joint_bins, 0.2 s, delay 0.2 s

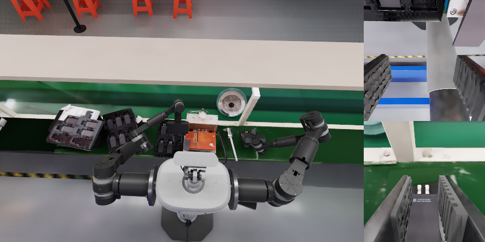R joints -8 54 -46 -106 -1 61 126, 520 -461 88, 79 -2 -61, -2 -100 1, 21. L joints -132 -100 146 -80 -66 122 -77, 385 95 188, -54 -1 -84, -2 -100 2, 53. Camera -175 31 1445, 49 3 -87, 5 -100 -1

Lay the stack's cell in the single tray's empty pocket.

128 128 128 128 128 128 128 64 131 158 112 98 114 142 127 166
